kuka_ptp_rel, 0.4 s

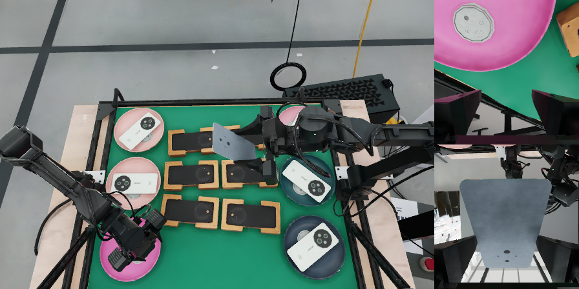R joints -1 72 73 -17 1 2, 7 -50 370, 4 96 -29, -100 5 2, 73. L joints -37 78 44 -25 2 3, -201 209 95, -35 -39 -85, 75 -66 -1, 65. Camera -274 -6 989, 42 1 -91, -1 -100 -2

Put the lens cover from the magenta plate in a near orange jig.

R: GRIP(32.5)
L: PTP_REL {A1 -7.88, A2 0.59, A3 -9.18, A4 3.81, A5 -0.74, A6 -0.24}
